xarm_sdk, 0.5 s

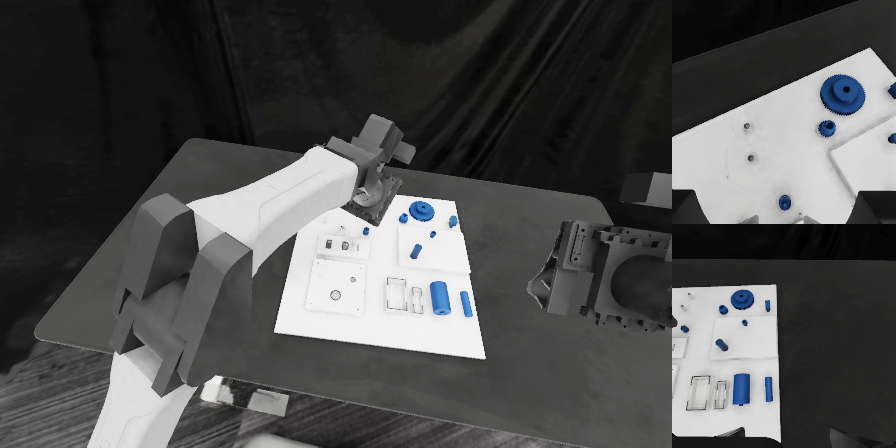R 332 -246 217, 70 0 -71, 1 -100 1, 74. L 525 13 72, 55 -24 -80, -40 -91 0, 38. Camera 128 34 548, 61 6 -79, 17 -98 5
right.set_servo_cartesian([332.3, -246.1, 216.8, 179.3, -44.6, 1.3])
right.set_gripper_position(850)
left.set_servo_cartesian([525.3, 12.6, 72.1, -179.8, -36.9, -23.9])
left.set_gripper_position(436)

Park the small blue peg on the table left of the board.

right.set_servo_cartesian([332.3, -246.1, 216.7, 179.3, -44.5, 1.2])
left.set_servo_cartesian([530.2, 7.6, 64.0, -179.7, -37.5, -24.3])
left.set_gripper_position(435)
